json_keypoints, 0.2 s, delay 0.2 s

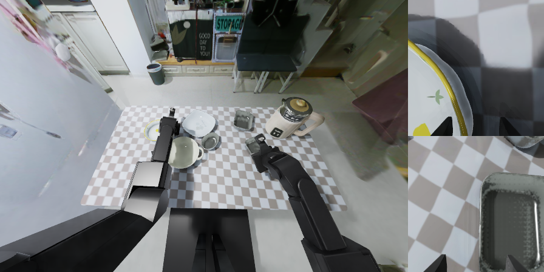R 422 -197 110, 59 11 -80, 41 -89 18, 41. L 588 235 26, 34 26 -90, 0 -96 -28, 33. Base. Camera 219 26 615, 50 2 -87, 2 -100 -1
{"right": {"points": [350.9, -210.2, 205.7, 409.2, -170.1, 104.0, 434.1, -224.8, 115.1]}, "left": {"points": [547.6, 203.5, 134.7, 587.9, 209.7, 18.7, 588.1, 260.6, 33.7]}, "base": [0.0, 0.0, 0.000]}

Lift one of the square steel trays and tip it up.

{"right": {"points": [351.0, -210.1, 205.7, 409.3, -170.0, 104.2, 434.2, -224.6, 115.2]}, "left": {"points": [548.3, 206.3, 135.2, 589.0, 217.6, 20.9, 589.0, 258.6, 32.9]}, "base": [-0.1, 0.0, 0.000]}
